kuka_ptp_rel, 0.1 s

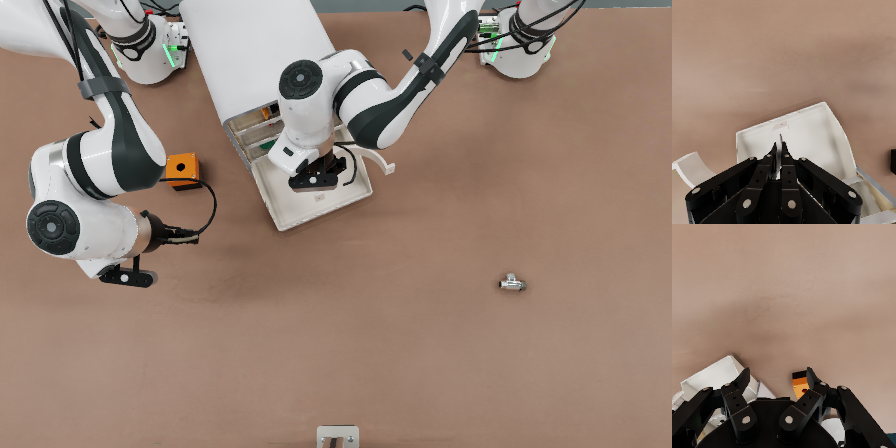R joints 11 29 6 -90 5 104 21, 579 -330 187, -28 4 -96, -11 -99 -1, 90. L joints -43 37 -13 -86 11 122 -62, 436 -28 142, 1 2 -100, 5 -100 -2, 9. Camera 865 30 1038, -34 -2 -94, 0 100 -2

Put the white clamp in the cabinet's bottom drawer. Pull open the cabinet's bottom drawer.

R: GRIP(89.7)
L: PTP_REL {A1 -1.14, A2 3.06, A3 0.05, A4 4.95, A5 0.27, A6 -1.89, A7 -0.41}
L: GRIP(0.7)
